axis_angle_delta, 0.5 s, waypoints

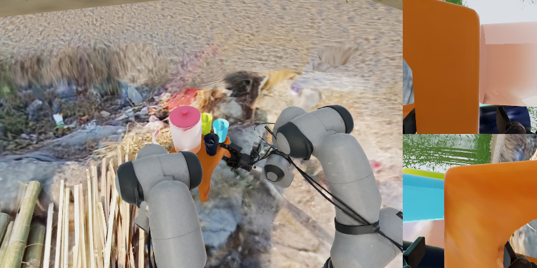R 675 -119 312, 78 63 5, 10 -5 -99, 89. L 654 49 299, 62 -78 12, -10 8 99, 89. Camera -160 292 1233, 70 -26 -66, -35 -94 0

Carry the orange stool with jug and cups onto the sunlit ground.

right position: 1.1 0.6 -0.4; rotation: -0.30 0.95 0.07 1.8; gripper: 3.6
left position: 0.7 -0.7 -0.2; rotation: 0.59 0.78 -0.19 2.0; gripper: 3.6
